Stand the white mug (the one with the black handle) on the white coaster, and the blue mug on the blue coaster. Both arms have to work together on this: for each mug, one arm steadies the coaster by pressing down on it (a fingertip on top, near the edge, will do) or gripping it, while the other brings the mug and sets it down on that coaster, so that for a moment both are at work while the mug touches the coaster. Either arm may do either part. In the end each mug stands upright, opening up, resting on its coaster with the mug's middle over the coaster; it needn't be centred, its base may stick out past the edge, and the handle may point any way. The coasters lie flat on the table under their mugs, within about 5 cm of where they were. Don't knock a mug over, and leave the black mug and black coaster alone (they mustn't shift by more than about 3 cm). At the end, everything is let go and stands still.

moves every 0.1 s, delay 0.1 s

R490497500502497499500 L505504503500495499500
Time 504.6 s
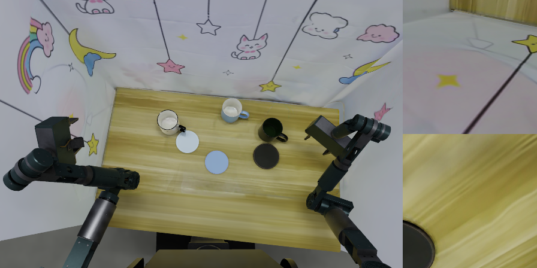C577 R612764301499600498573499432080e604755247 L406708300500584554500554416080e444722265

R479496499502494499500 L511508505500489498500
R467494499504491499488 L517513508499486496488e509521484
R459493500505490499487 L520516510499484495488e506524482
R449494500506488498483 L520520511499481494483
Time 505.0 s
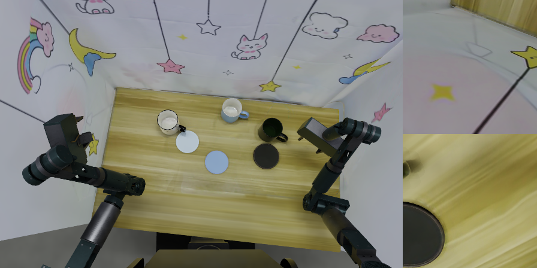C577 R603762302502600503579501439072e600755246 L410712304494584554517554418071e448728260

R443496500507486498486 L523522512500480493486
R437500500508484498482e483504488 L526525513500480492485e509524475
R434503500509484498486e487505487 L527528513500480491488e499525478
R433507499510483497483 L525530513500479491495
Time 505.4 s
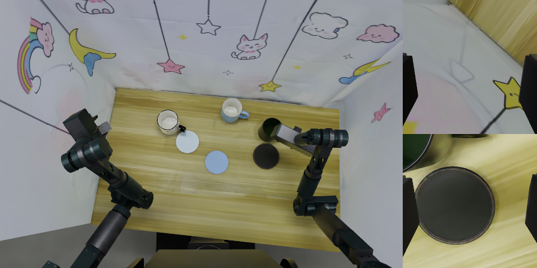C577 R578759303503599517590504457048e592756243 L419721310487585551547551428049e453737250

R431510499511483497486 L526531513501479490500
R431514498512483498482 L528532513501479489500e497519481
R432516497512483498486e503506487 L528533513501479489500e495517484
R432519496513483498483e509505492 L527532514502479489500
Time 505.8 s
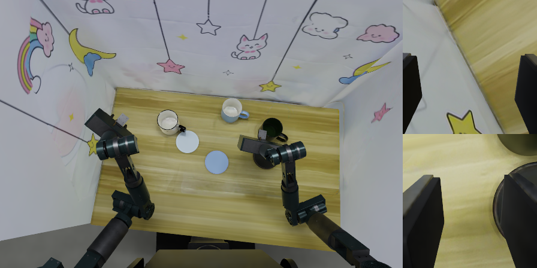C577 R550763304500593536598507481024e586759235 L430734317484586549575543449047e453745241

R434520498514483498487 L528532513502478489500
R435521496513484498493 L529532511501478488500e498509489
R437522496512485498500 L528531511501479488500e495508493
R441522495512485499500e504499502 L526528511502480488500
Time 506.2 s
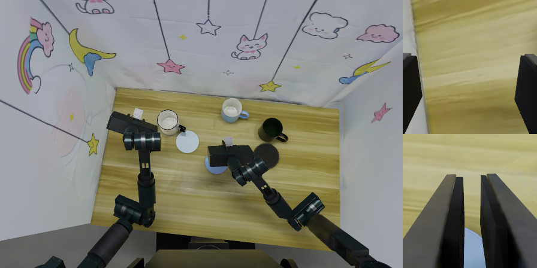C577 R522769304491583555600506507006e588760232 L442748323484587546593529478047e453749236

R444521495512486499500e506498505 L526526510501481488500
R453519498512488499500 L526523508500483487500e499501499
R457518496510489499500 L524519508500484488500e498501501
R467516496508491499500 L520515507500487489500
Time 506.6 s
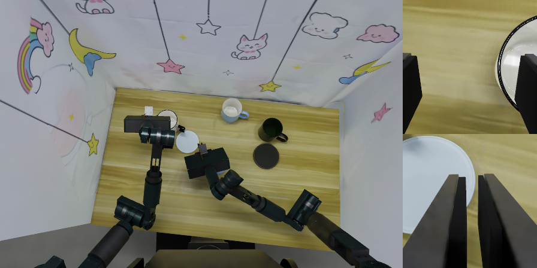C577 R499777303479572567596503527005e588760232 L453759327488589543599511506047e453750234

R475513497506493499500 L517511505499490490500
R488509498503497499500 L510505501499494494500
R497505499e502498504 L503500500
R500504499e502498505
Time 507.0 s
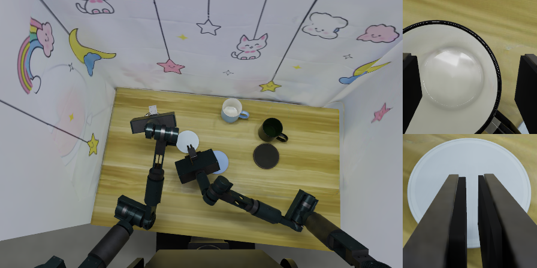C577 R490780303474566571594500535005e587760232 L458764329492591541598501518047e454750234

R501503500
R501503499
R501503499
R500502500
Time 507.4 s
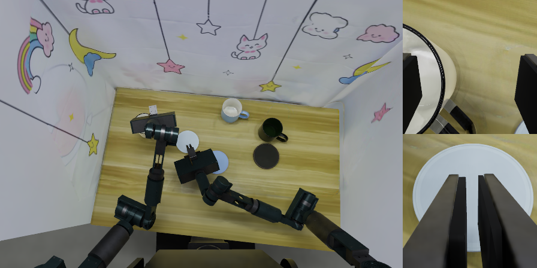C577 R490779303474566571594500535005e587760233 L458763329492591541598501518047e454750234

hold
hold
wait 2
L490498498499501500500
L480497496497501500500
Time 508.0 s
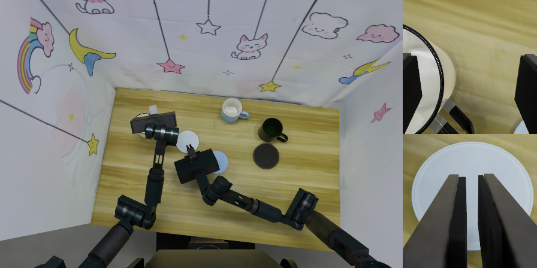C577 R490780303474566571594500535005e587760233 L458763329492591541598500518047e453750234

L471497496496500500500
L467498496496499500500
L465502495496499500500
L465505494495500499500
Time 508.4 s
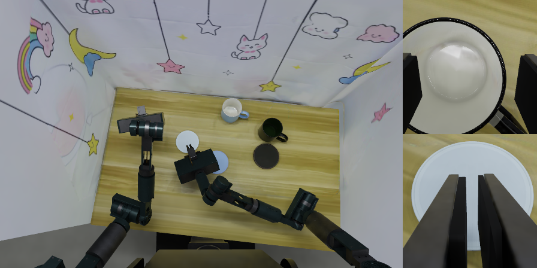C577 R490780303474566571594500535005e587760233 L446762327493593535598501518047e449750237

L470509495496500499500
L476511497497500499500e499500499
L488506499e504498499
L498503499
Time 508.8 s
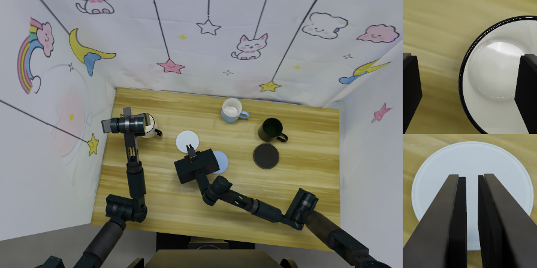C577 R490780303474566571594500535005e587760233 L434765325494595531598501518047e446751239

hold
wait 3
R500503499 L500503500
R501506499 L500507500
R501506500 L500509499
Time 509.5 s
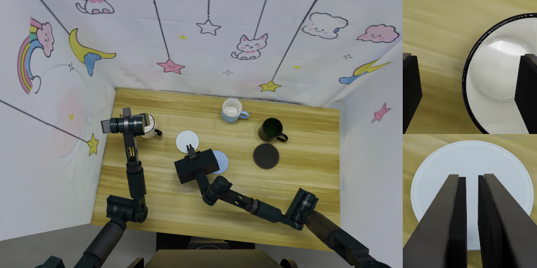C577 R490781303474566570594500535005e588760232 L434766325494595531598500518047e446751238

R502506500 L500509499
R501506499 L500509499e506500495
R501507499e506499505 L501508500e506500495
R501506500e506498506 L501509499
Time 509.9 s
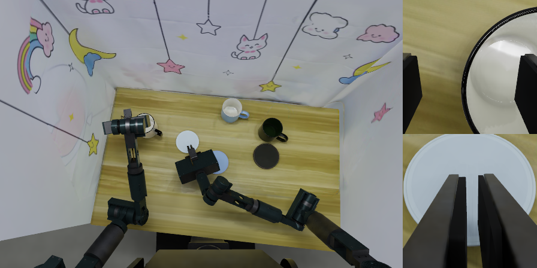C577 R490784302474567570594500534005e589760232 L434770325494595531598500518047e447752236

R501505501 L500508500
R500506500 L500508500
R500507500 L500509499
R501506500 L500509499500500500494
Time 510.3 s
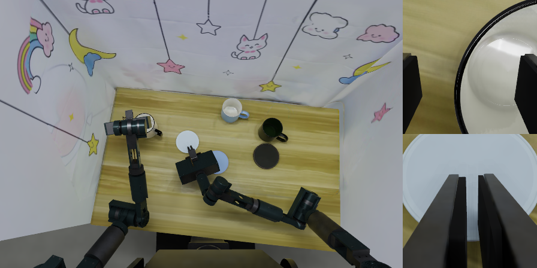C577 R490786303474566570594500535005e590760233 L434773325494595531599500517047e447753234

R500506500 L500509500500500500494
R500506500 L500509500500500500486
R500506500e504499504 L500509499499500500487
R500506500e504498505 L500508499499500500484
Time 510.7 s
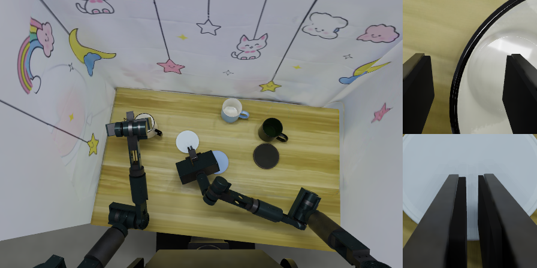C577 R490788302474566570594500534005e590760233 L434777325494595531599500517032e447754233

R501506500 L500508500500499500487
R500503500 L500505500500499500477
L500502499500500500480
L500500500500500500493
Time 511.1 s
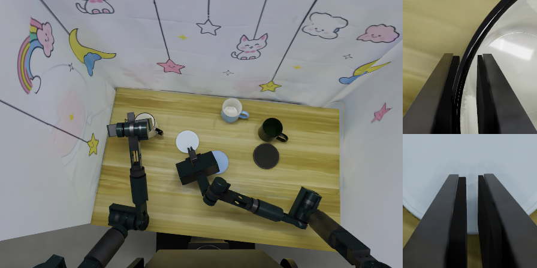C577 R490790302474566570594500535005e591760234 L435779325494595530598500518008e447754232

L499500500500500500493
L500500500500500500493
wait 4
L504490497500494500493
L507481493500488500493
L519477488501484500493
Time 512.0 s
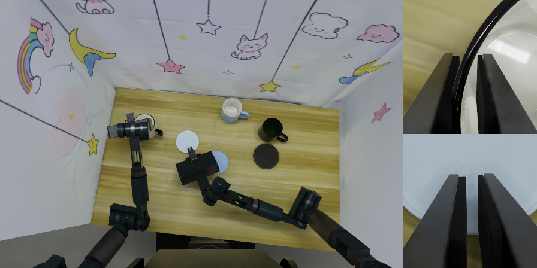C577 R490790302474566570594500535005e591760234 L435777323491596528596501527008e449753231

L528475485501482500493
L538482483500485499493e504499500
L541489483500487500493e498502500
L544498487500494501493
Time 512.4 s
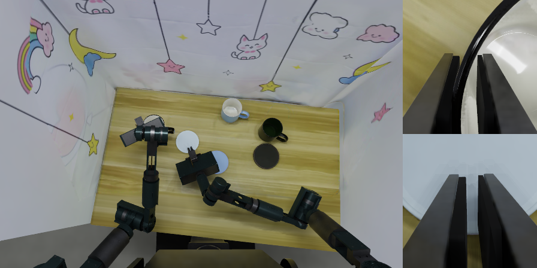C577 R490790302474566570594500535005e591760234 L448770316486596526588500547008e453752231

L546504490
L546508494501504500493
L544510498501507501493
L534511499500506501493
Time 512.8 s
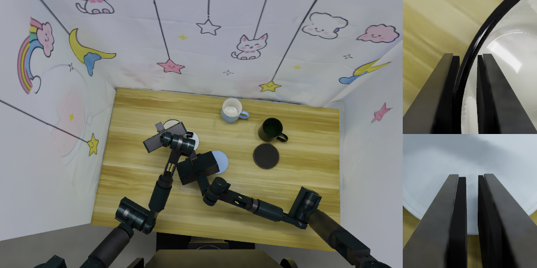C577 R490790302474566570594500535005e591760234 L469773313485595526589501546008e453752230

L525511500500504500493
L512506501
L503502501
hold
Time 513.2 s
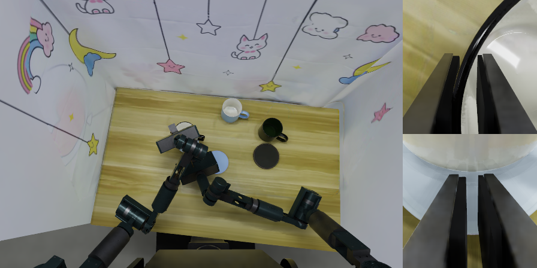C577 R490790302474566570594500535005e591760234 L476776313486595527591501542008e453753230

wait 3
L499503501
L499506502
L499508501
L499508501
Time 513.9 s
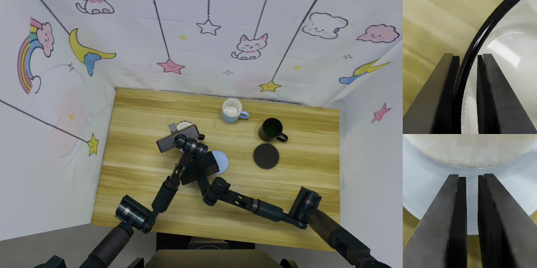C577 R490790302474566570594500535005e591760234 L476777313487595527591501542008e453753230

L500506501
L500505500
L500503500e504500495
Le504499496
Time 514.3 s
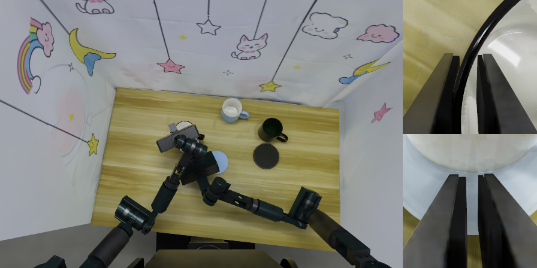C577 R490790302474566570594500535005e591760234 L476778314487595528591500542008e453753230

hold
hold
hold
L500501500500500500523
L500501500500500500523
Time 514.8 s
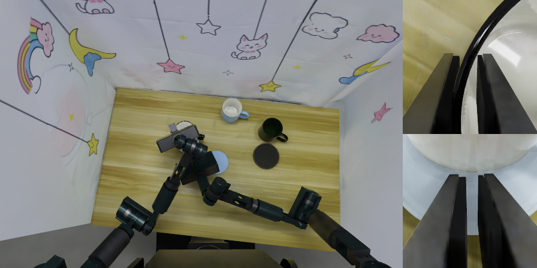C577 R490790302474566570594500535005e591760234 L476778314487595528591500542019e453753229

L500501499500500500510
hold
hold
hold
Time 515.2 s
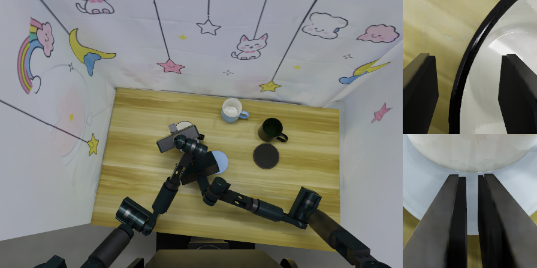C577 R490790302474566570594500535005e591760234 L475779314487595528591500542030e453753229

R501496498 L500492500
R502491496 L500484500
R514490495498501498500 L500471501
R525491494495503496500 L500462502
R539491501493505494511 L504467494506504499500
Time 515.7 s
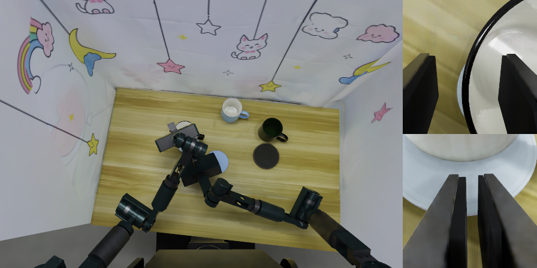C577 R496787300478570568594498533005e593760235 L475769313486595527591501542030e453752231

R547490508492505493511 L508475485510509498500
R550488521491507492515 L516489472510515495488
R549486531489508491512 L523496466511520493488
R540478540487508492516 L532509459509523495485e502523438
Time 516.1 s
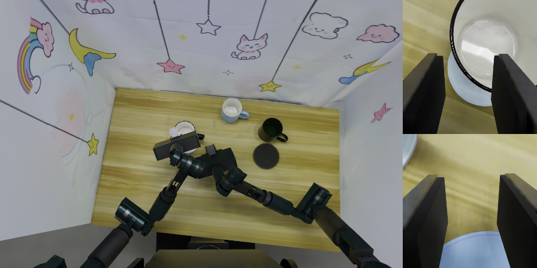C577 R514784305491580560596492526025e596757240 L481761306498591542596490526021e452755225

R531472544485508494512 L539518456508523497489e502519434
R518464545485506497510 L545530458508522500500
R508460543485505498507 L547538464509521503500
R500468544486504502500 L543542470510518506500e481512454
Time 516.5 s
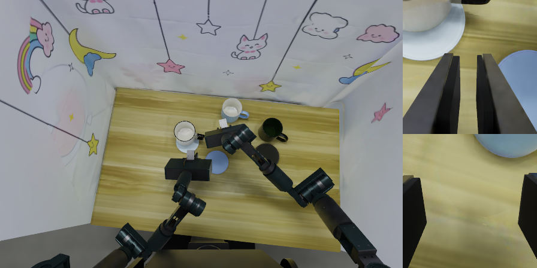C577 R526770325505593538598488518045e588742256 L501771289518583553598487487007e447764201

R495478545486502505500 L540541476511516506500e484508459
R496491536487501505500e487458526 L532534480509512506500
R496497529489500506500e493462521 L523526486508509506500
R498499516494500503500 L512513493504505503500
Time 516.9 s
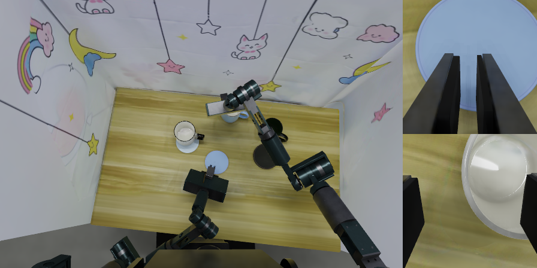C577 R525766338499598521598498518045e581727266 L514784281522577561595498469007e441768189

R500498504 L502503498e501499492
L500500500e503498493
hold
hold
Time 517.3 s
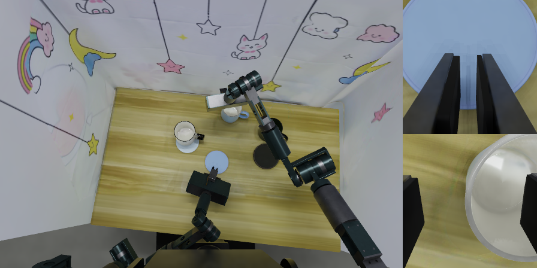C577 R524765342497598518598500518045e580723268 L515786281522576561594500467007e440768188

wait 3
R500504500 L500501500
R500508500 L499503501
R500509500 L499503501
R500509499 L499503501e503498492
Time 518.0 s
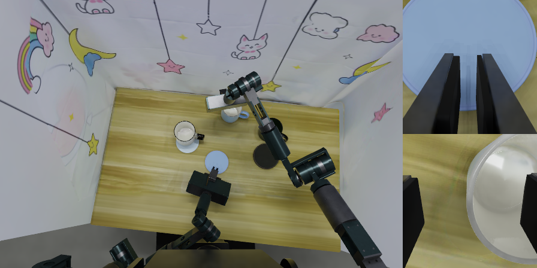C577 R524767341497598518598500518045e580723268 L516786281522576562594500466007e440768187

R500508499e508501502 L499503500e504498490
R500509500e509500502 L500504499
R502509501 L500504500
R501509500 L500504500
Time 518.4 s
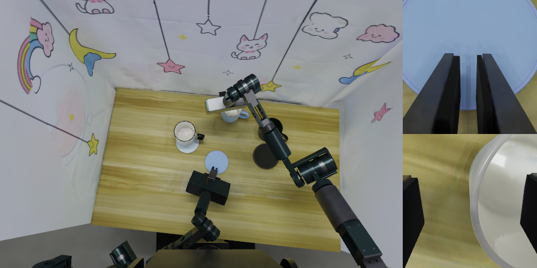C577 R524771341497598517598500518045e582724268 L515788281522576562594500466007e441768185

R500509500500500500495 L500503500
R500509500500500500495 L500503500
R500509500500500500486 L499504500
R500509500500500500488e507500502 L499504500e502499494
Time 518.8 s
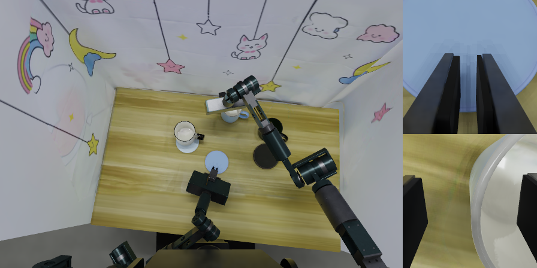C577 R524774341497598518598500518038e582725268 L515789281522576562594500466007e441768185

R500509500500500500484e507500502 L500503500e503498493
R502509500500500500487 L500504500
R500505500500500500477 L500502500
R500501500500500500480
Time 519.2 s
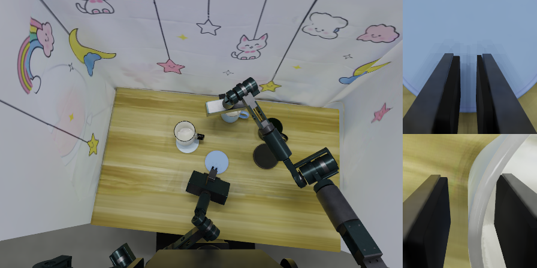C577 R524778341497598517598500518013e584726268 L515790281522575562594500467007e441767183

R500500500500500500495
R500500500500500500495
R500500500500500500494
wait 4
R499490496500501500494
R498480492500502500494 L500501500
R494478481500504500494
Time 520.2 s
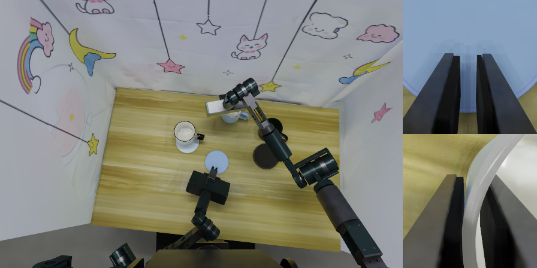C577 R525777339498599517599500517007e584726268 L515790281522575562594500467007e441767183

R491477471501505500494 L500501500
R487484460501506500494
R484492452500507500494
R482500447500506500494e498518486
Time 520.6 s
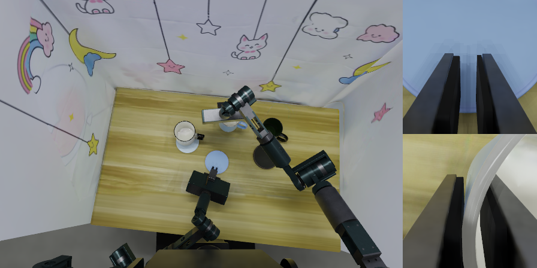C577 R519768323499598518600500506007e583731264 L515790281522575562594500467007e441767183

R482504446500507501494e497518485
R485508450500507500494
R486511454500506500494
R489513465500505500494
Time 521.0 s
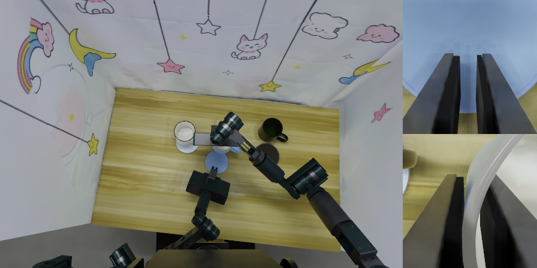C577 R514770304501598518600500496007e581737259 L515790281522575562594500467007e441767183

R492513475500504500494
R496508488e502503498
R498502496e504499503
hold
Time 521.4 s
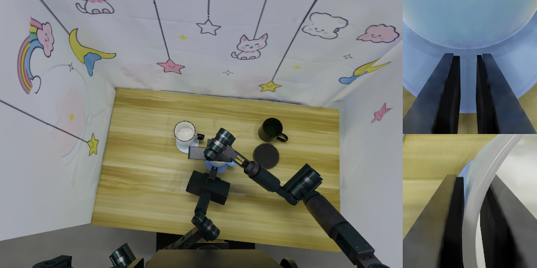C577 R511775295502599517600500492007e580741255 L515790281522575562594500467007e441767183

hold
hold
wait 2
R500504501
R501507501
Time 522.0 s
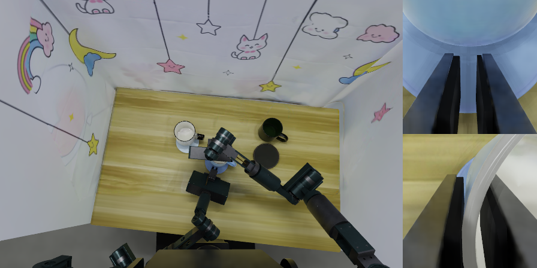C577 R511775295502598517600500492007e581741255 L515790281522575562594500467007e441767183

R501508501
R500507501
R500506500e507497505
R500506500e508496506
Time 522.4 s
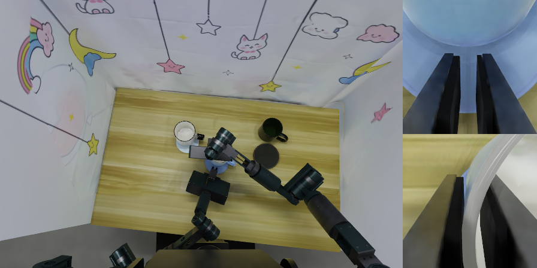C577 R511777296502598518600500492007e581742255 L515790281522575562594500467007e441767183

R501503501
hold
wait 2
R500501500500500500524
R500501500500500500524
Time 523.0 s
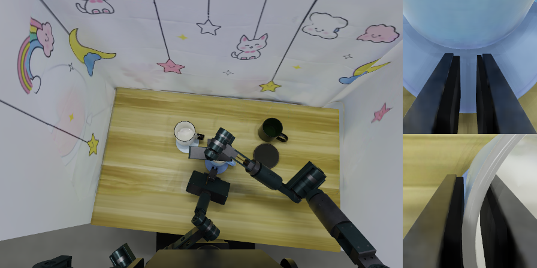C577 R511778296501598518600500492018e583740256 L515790281522575562594500467007e441767183

R500500500500500500511
hold
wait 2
R500492500 L499496497
R500484500 L499492495
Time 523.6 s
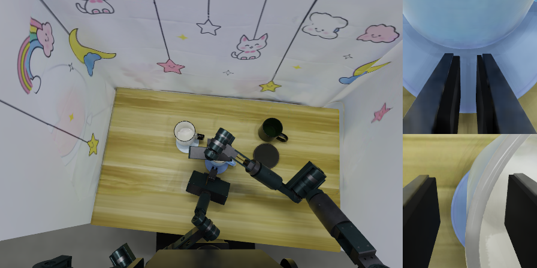C577 R511778296501598518600500492030e583740257 L515790281522575562594500467007e441767183

R500473499 L493490495
R499462500 L488489497
R504464496 L484489498
R510470492e506489511 L481491499
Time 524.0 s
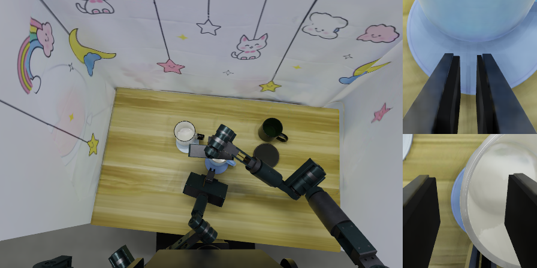C577 R511766295502598518600499492030e581736259 L512786279522575562594500466007e440768182

R515476488e512493510 L480494501
R520481487 L480496502e494500491
R520486485 L481498503e496500490
R520489484 L482500503
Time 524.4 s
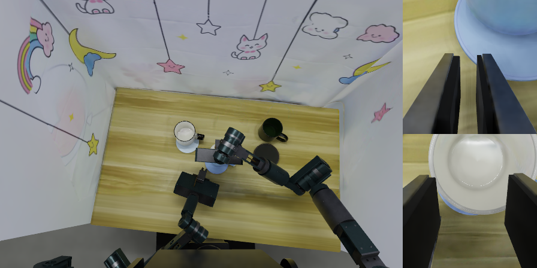C577 R518756290502598518600500492030e584734262 L503784279522576562594500466007e437768179

R518493486 L485501504
R515495488 L488501504
R508498494 L494501502e501499494
R502500499e505498503 L498500500e503498494
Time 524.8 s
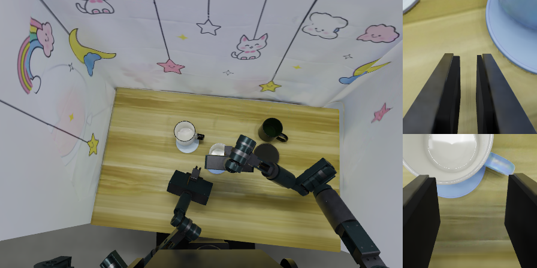C577 R525753284502598519600500492030e588736262 L497784281522576562594500466007e434769178

Re504497503
hold
hold
hold
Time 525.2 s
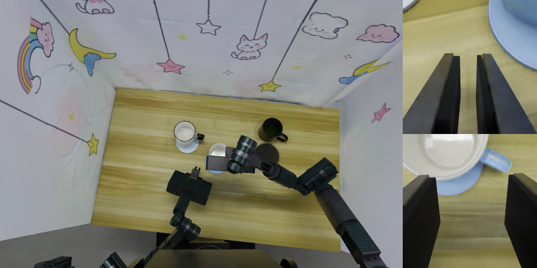C577 R525753284501598518600500492030e589736262 L498785281522576561594500466007e435768177

hold
hold
hold
hold
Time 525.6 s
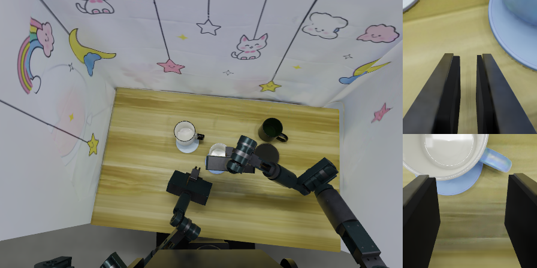C577 R525753284501598518600500492030e589736262 L498785281522576561594500466007e435768177

hold
hold
hold
hold
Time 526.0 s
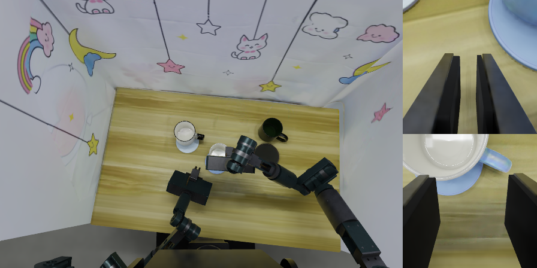C577 R525753284501598518600500492030e589736262 L498784281522576561594500466007e435768177

hold
hold
hold
hold
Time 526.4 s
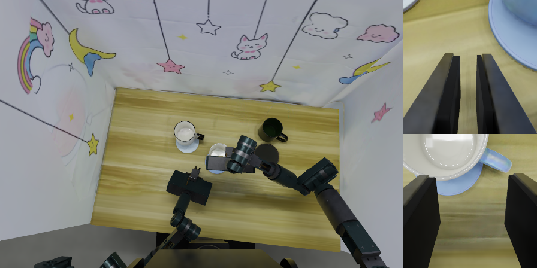C577 R525753284501598518600500492030e589736262 L498784281522576561594500466007e435768177

done
